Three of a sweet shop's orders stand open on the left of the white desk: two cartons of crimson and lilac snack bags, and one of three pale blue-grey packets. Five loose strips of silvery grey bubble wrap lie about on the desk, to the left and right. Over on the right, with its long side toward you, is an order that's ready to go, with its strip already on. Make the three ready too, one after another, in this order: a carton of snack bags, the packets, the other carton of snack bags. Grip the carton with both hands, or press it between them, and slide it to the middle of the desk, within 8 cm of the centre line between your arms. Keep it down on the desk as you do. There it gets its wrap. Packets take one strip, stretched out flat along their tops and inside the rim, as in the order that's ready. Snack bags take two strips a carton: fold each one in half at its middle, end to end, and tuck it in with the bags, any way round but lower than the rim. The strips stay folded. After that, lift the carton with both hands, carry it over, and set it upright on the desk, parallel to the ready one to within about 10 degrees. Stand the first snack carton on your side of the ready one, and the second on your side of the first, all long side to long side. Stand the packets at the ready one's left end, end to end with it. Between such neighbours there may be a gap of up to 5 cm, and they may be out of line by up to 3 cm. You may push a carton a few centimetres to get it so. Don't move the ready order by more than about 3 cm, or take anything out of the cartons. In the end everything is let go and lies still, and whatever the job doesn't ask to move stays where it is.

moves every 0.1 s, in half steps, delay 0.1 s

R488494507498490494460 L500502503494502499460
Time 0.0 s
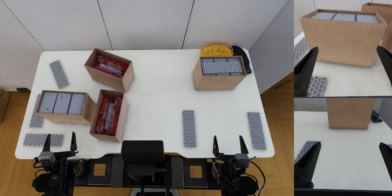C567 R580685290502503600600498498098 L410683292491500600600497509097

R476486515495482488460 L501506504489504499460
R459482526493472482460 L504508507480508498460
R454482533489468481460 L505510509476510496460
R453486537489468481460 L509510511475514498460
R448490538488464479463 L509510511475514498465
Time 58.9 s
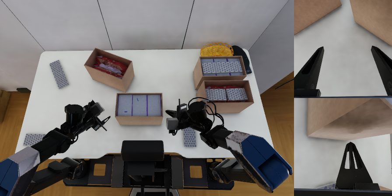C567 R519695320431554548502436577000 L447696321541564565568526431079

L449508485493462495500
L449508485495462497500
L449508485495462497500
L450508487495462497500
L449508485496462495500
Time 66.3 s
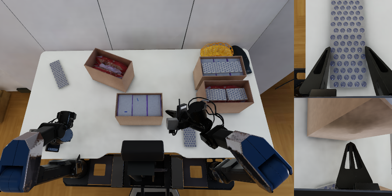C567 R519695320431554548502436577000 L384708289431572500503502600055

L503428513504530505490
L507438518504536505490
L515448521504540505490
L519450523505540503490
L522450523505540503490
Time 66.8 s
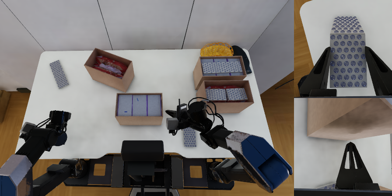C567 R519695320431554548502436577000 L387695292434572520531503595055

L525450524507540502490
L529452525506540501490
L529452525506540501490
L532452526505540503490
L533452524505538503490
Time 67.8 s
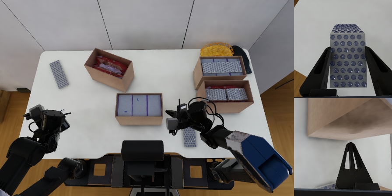C567 R519695320431554548502436577000 L405677304467574559587499549055

L543458521504540502490
L545456523504538502490
L546456521507536502490
L550458523505538503490
L551460520504538502490
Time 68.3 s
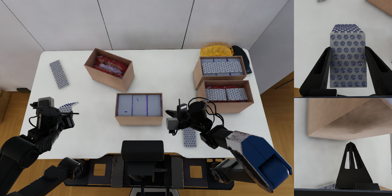C567 R519695320431554547502436577000 L418668309491572568599498515055

L552460522504538502490
L551462520505538503490
L552464522504536505490
L553466521503536503490
L558470520503538503490
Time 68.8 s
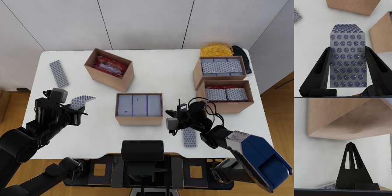C567 R519695320431554547502436577000 L433660314517571568598498478055

L557472518504538502490
L555474516504538502490
L555476516503536503490
L557480515503536503490
L558482517503538503490
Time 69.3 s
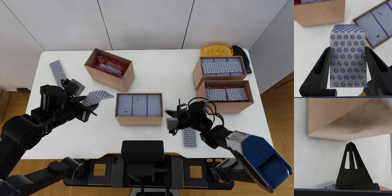C567 R519695320431554547502436577000 L449654317540571558583498445055

L557486515501538504490
L557490515501536504490
L558494514501536504490
L560496513503536503490
L560500513503538503490
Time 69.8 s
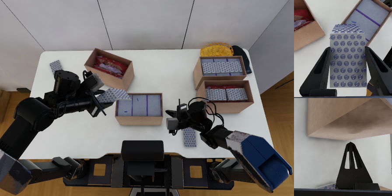C567 R519695320431554547502436577000 L465652319558571540558498419055

L559504511501538504490
L560508513501538504490
L561512511501538502490
L536510509501520502490
L529510510503516503490
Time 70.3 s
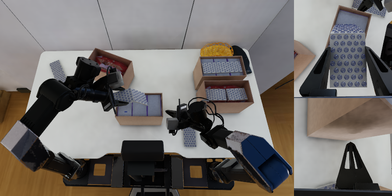C567 R519695320431554547502436577000 L480653320568571518528497404055

L532508507505520503490
L536506506504522502490
L524510506501514504490
L516508507503510503490
L515504506504510502490
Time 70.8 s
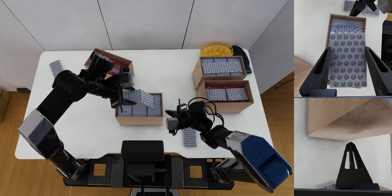C567 R519695320431554547502436577000 L487656321570571507512498401055

L514504504504508502490
L514506504504508502490
L512506505503508503490
L512506505503508503490
L512506505504506502490
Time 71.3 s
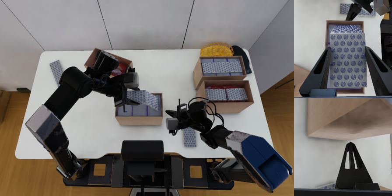C567 R519695320431554547502436577000 L491656321571570501503498400055

L507504505
hold
L498498504
hold
hold
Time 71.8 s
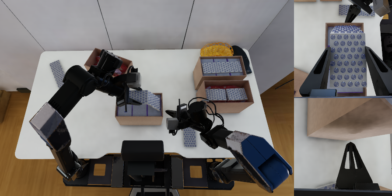C567 R519695320431554547502436577000 L493657321571570499501498400055

hold
hold
hold
hold
L496520498
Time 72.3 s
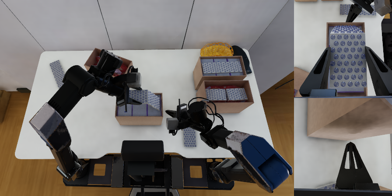C567 R519695320431554547502436577000 L492657321571571500501500400055

L493540498500502500490
L476556496
L462558498
L470542499
L475538498
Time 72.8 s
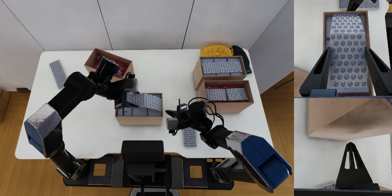C567 R519695320431554547502436577000 L489666321571571500500501400055

L479534499
L475538498
L483526498
L489520499498500501490
L490518500500500503490
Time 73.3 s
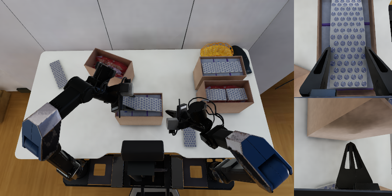C567 R519695320431554547502436577000 L484674321570571499499500400055

L493518501
L493518501500498503490
L493516501501498504490
L491514502
L493514501501500504490
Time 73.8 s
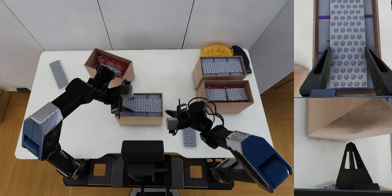C567 R519695320431554547502436577000 L483678321568573499499499400055

L493512501
L496508501
L496506501
L496506501
L496506501
L496506501
L496504501
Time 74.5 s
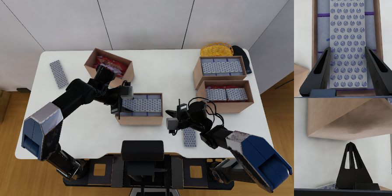C567 R519695320431554547502436577000 L483679321568574499499500400055

L497504500
hold
hold
hold
L498500501498500501514
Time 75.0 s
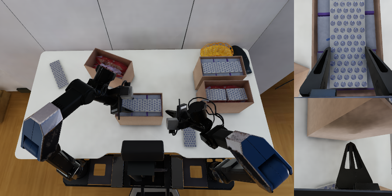C567 R519695320431554547502436577000 L482679321568574500499501400055

L500500500500500500512
L498490501500500500508
L496482498
L493466498
L493452501
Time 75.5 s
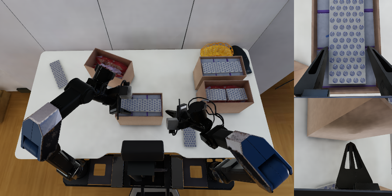C567 R519695320431554547502436577000 L481678320566575499500499400065

L499462506
L504480505
L504492502
L504494502
L504494502
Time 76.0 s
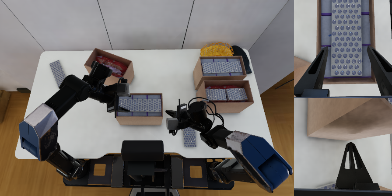C567 R519695320431554547502436577000 L480674321566575500500500400065

L504494502
L504494502
L503496500
hold
hold
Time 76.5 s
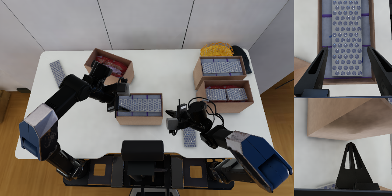C567 R519695320431554547502436577000 L480673321567575500500500400065

hold
R500496503494504492500 L479500499506500498460
R499492506489508486500 L457498499513500497460
R495478509487510482500 L433498498519496497460
R492474506483510480500 L425494497523496496468
R493480504490504488500 L445496496516496497480
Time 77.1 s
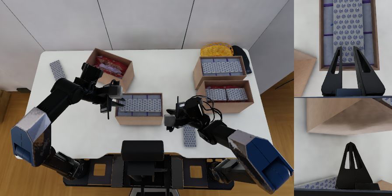C567 R520694321441566546500443582000 L472673321568573506499510401012

R494480505490506485500 L450510500516496497500
R500484503482512476500 L448522499523498496500
R493474504480512473500 L455542499522498498500
R493476504478512474500 L475550498519498497500
R494490502486506483500 L490536498510500500500
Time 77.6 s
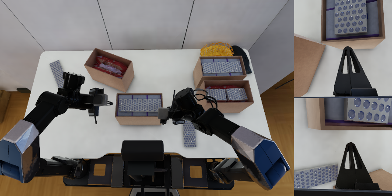C567 R521688321458581541499454589000 L461678322570569520500528404000

R490492503487506482500 L499532496507500499500
R493490498482510476500 L504528502510500497500
R486490502487506485500 L502524496
R478498502495502494500 L509510495
R479504499 L517500499502502499500
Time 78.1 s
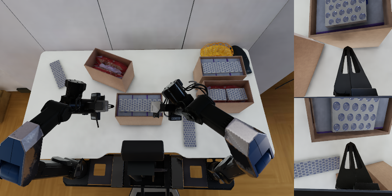C567 R519684322471589535500464593000 L461685322571567524500534406000

R479500499 L517498499
R483502501 L513500497
R483502501 L512500498
R483502501500498500500 L512500498502502499500
R480502501 L512500498
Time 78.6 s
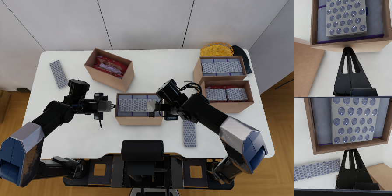C567 R516684322472590534500464593000 L464684322571566524500535406000

R479502499500498503500 L514500498
R476500499 L515498496
R479500499499496506500 L515498496
R479500499499496506500 L513498494500506497500
R479500499499496506500 L513498494500506497500
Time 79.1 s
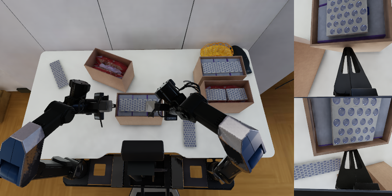C567 R516684322474590534501465594000 L464685322570566525501535406000

R479500499499496506500 L513498494500504497500
R477500498499494506500 L513498494500504497500
R479500499501496504500 L513498494502506496500
R479500499499496506500 L513498494502506496500
R479500499499496506500 L513498494499506496500
R479500499499496506500 L513496494499506496500
R479500499499496506500 L513498494499506496500
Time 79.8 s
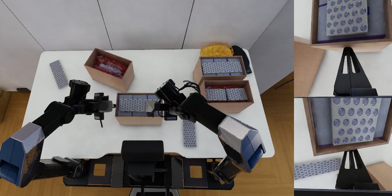C567 R516684322475591534501465594000 L464685322570566526501536407000

R479500499499496506500 L513500494499506496500
R479500499499496506500 L513500494499506496500
R479500499499496506500 L513498494499504496500
R479482499499496506500 L515480496499504496500
R482466500499496506500 L517462496500506497500
R502444509502496506500 L538440502502506496500
R523428518504496507500 L558422514505506493500
R540440529505498509500 L578434521506508492500
R549456534506498511500 L586456525506508492500
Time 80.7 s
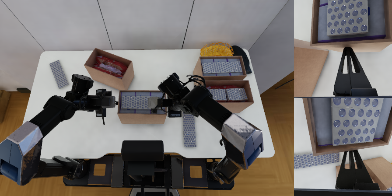C567 R520677323477592531499468595000 L469677324569568525501533406000

R547470531505498509500 L583474522504508492500
R546478537505498509500 L581478529505508493500
R546482543505498509500 L580480537506506492500
R544484544504498507500 L579482539506506492500
R538488552504498507500 L573484544505506493500
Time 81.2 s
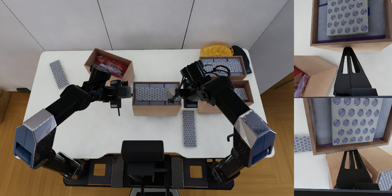C567 R535674331476592531498467595000 L483674332569568525501533406000

R533492561502498506500 L569482552504506492500
R527498561 L563482551504506492500
R520500564 L557484556504506492500
R513500569499496506500 L553484560505506493500
R509502570499496506500 L548480561506504492500
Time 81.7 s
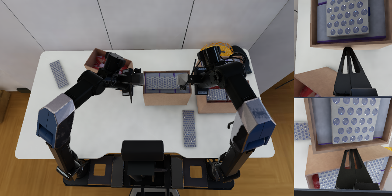C567 R545672345475591533499465594000 L494675345569568524501533405000

R505512571498496504500 L544486562505504491500
R502520574497496505500 L542494564504506492500
R496522571497496505500 L540496561505506493500
R494544562495496504500 L538512552506506492500
R492562553495496504500 L534528542505506493500
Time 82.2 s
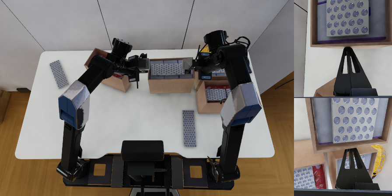C567 R550673361475591534499465594000 L498677362568568525502533405000

R488554536497496505500 L532522526504508492500
R486544517498496504500 L529514510505508491500
R483534504501494504500 L526512500508508491500
R479516497501494504500 L524508491505506493500
R489506493500496503500 L512502490502504496500
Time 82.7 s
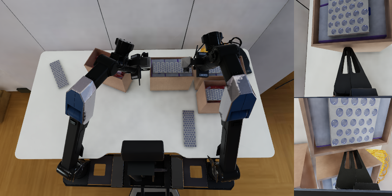C567 R552684369475591534499465594000 L500684368570566527503535406000

R496506493 L502504493499504498500
R502506493497498503500 L498506494497502500500
R508504494 L492506496
R508502494 L493504498
R508502494 L489502499
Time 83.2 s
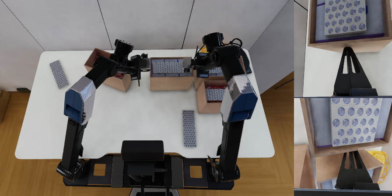C567 R551685369473590533499465594000 L500686367571566525502534406000

R506502495 L486500499
R507502496 L482498500
R507500496 L483492501
R507500496 L488494502
R506500498 L493496501
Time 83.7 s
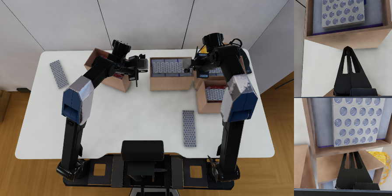C567 R551686368472590533498466594000 L497686367571566524501533406000

R506500498 L497496500
R504500499 L499496498
R504500499 L497496500
R504502499 L498496501
L498496501
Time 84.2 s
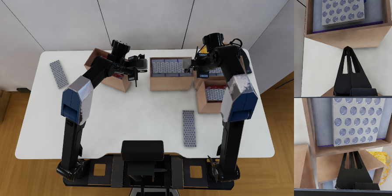C567 R552686368472590532498466594000 L497686367571566524501533406000

hold
hold
hold
R501476479 L480472504504496502500
R501454455 L462444508508492504500
R478434451504504502500 L433422519514494498500
